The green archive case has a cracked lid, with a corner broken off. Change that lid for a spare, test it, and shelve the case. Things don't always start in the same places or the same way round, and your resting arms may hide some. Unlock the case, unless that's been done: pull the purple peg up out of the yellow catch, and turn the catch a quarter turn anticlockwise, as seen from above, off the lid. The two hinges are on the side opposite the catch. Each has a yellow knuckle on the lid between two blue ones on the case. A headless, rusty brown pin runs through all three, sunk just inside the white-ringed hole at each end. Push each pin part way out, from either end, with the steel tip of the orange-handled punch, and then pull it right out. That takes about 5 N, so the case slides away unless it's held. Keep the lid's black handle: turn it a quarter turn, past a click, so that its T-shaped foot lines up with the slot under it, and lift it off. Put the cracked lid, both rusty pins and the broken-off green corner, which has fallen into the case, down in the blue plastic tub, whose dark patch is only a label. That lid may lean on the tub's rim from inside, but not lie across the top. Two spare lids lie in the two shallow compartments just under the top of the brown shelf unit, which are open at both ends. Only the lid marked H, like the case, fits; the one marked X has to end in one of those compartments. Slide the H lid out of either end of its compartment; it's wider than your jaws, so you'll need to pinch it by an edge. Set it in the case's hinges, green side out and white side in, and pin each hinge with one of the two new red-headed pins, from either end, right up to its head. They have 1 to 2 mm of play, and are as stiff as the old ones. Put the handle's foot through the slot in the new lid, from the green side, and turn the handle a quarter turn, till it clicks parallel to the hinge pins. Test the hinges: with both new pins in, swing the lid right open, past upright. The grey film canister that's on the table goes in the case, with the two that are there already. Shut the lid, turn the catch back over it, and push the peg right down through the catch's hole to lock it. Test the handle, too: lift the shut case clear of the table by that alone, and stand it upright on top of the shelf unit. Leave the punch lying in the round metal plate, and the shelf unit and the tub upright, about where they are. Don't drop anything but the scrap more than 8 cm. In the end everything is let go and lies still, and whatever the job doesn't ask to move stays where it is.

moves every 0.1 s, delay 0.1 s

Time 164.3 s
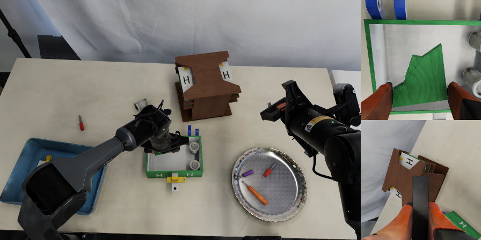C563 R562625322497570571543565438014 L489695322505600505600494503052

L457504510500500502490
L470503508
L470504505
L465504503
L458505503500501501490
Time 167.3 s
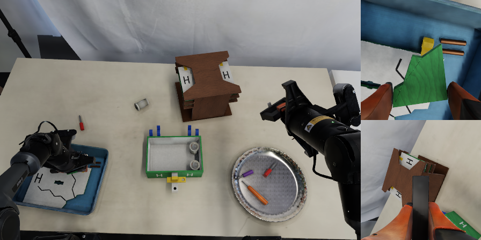C563 R562625322497570571543565438014 L419707310500600502600500507052

L500517498
L500517497
L501516497
L501515497
L501512497
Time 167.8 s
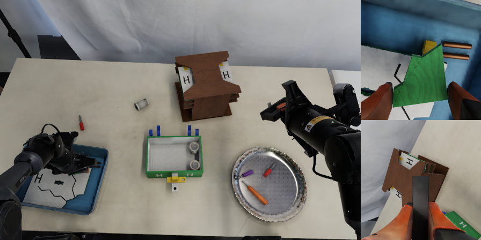C563 R562625322497570571543565438014 L419711310500600502600500507052

L501510497
L501508496497500499520
L501507496497500499520
L501507496498500499517
L501506497
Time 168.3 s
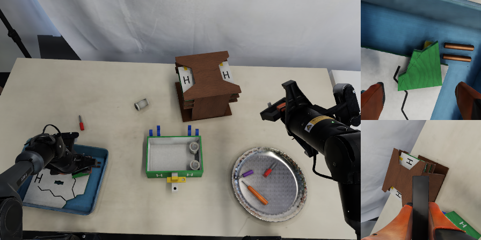C563 R562625322497570571543565438014 L418712310500600502600500507070

L501505497
L501504498
L501502499
hold
hold
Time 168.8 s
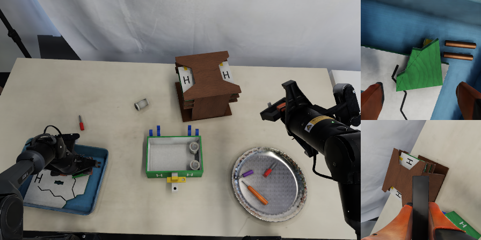C563 R562625322497570571543565438014 L419713309500600500600500506071

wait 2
L500484500
L500468500
L502457510501503500500
L504454519502506500500
L507465530503511501500
L510475537504514501500
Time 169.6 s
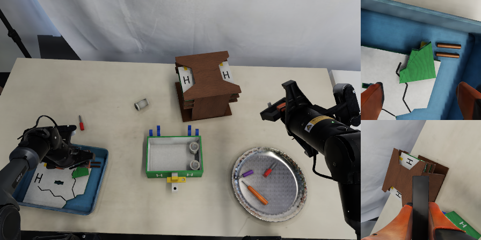C563 R562625322497570571543565438014 L419702313501600502600499504071

L512484541504515500500
L508491527501511500500
L511493527501511500500
L514494530502512500500
L517493538503515500500
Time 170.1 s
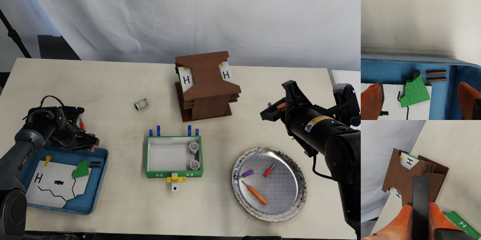C563 R562625322497570571543565438014 L423698327502600506599499488071

L514493529503511500500
L515494529503512500500
L518494531503513500500
L521494538503516500500
L517495527502511500500
